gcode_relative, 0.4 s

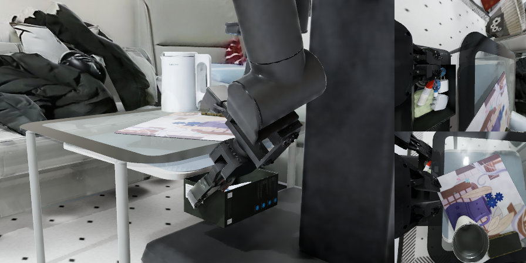R 116 -78 76, 17 10 -98, 2 -99 -10, 29. L 22 199 -78, 67 0 -74, 0 -100 0, 2. Camera -510 720 198, 71 -68 -18, -69 -72 0

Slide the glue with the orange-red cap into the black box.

T1 G91 G1 X0.7 Y-1.8 Z-0.3 A-0.2 B-0.1 C-0.1 S29.5
T2 G91 G1 X-7.0 Y-0.1 Z-0.5 A0.0 B0.0 C0.0 S0.0
